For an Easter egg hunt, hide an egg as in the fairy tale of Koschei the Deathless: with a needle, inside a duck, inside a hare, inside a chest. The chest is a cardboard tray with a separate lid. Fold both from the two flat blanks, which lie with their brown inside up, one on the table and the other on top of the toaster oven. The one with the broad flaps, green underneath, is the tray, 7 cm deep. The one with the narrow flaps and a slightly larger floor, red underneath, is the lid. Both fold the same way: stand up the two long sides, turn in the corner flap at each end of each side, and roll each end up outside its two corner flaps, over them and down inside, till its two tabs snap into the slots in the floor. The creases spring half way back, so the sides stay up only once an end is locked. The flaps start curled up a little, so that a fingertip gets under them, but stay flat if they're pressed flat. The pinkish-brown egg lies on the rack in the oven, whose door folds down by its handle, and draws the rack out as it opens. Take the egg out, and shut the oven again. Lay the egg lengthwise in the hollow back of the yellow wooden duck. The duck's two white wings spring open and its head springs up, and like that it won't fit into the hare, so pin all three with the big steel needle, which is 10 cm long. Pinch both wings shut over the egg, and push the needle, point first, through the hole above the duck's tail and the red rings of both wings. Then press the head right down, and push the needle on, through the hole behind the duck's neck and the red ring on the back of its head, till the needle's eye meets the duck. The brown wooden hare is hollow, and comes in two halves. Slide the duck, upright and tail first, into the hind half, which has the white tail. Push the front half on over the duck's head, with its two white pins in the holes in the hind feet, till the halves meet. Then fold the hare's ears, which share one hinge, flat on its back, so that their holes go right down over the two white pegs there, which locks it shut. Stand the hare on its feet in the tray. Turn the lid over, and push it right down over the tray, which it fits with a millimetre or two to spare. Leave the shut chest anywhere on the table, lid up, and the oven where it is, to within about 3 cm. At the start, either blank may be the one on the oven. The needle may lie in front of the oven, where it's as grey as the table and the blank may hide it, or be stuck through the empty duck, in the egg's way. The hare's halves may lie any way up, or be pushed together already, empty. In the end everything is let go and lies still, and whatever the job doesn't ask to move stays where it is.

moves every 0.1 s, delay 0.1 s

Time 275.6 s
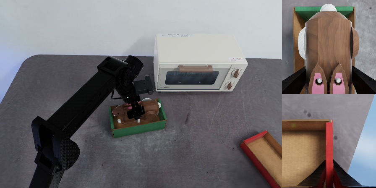C552 R639682280546587519538501407008 L503660355531595507519501402061

L498494507501500497490
L500494505500500497490
L502494503500501497490
L503494500500501497490
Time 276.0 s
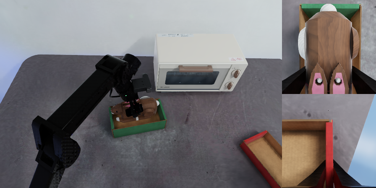C552 R639682280546587519538501407008 L501660357531595508521501402061

L503494500501501497490
L503494500501501497490
L503492501501501496490
L503492501501501496490
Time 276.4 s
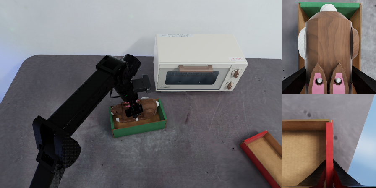C552 R639682280546587519538501407008 L501660356531595507520501402061

L502495501
L501498501
hold
hold
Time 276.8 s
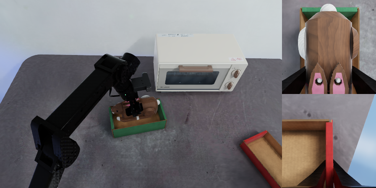C552 R639682280546587519538501407008 L502659357533594508520501402061

L502505499500500502490
L503511498500500504490
L503520499500500504490
L501528500
L498530502
L499524503
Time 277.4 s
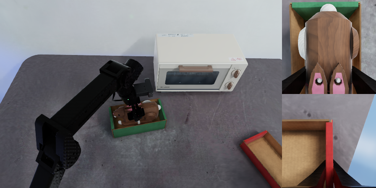C552 R639682280546587519538501407008 L503667356531595506518500402061

L500514503
L499512503
L499512502
L499513501
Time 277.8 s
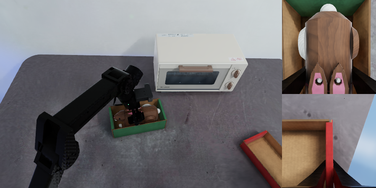C552 R639682280546587519538501407008 L503673356531595507519501402061

L499511501
L499508501
L499508501
L498509500
